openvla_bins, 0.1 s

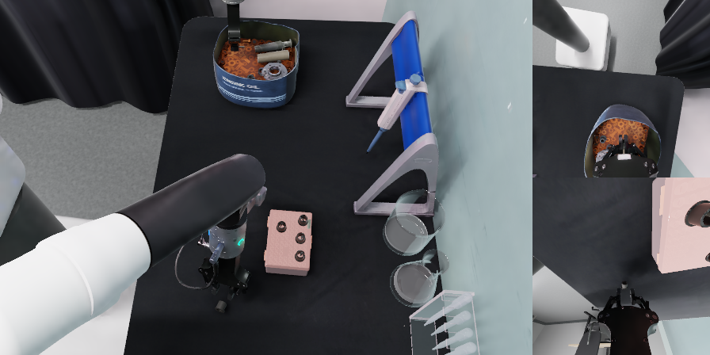R -77 204 839, -10 71 70, 94 29 -17, 23. L -71 -297 1033, -3 49 87, -6 -87 49, 3. Camera 888, 0 -48 -88

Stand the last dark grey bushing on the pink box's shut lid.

128 128 128 128 128 128 83 128 128 128 128 128 128 0
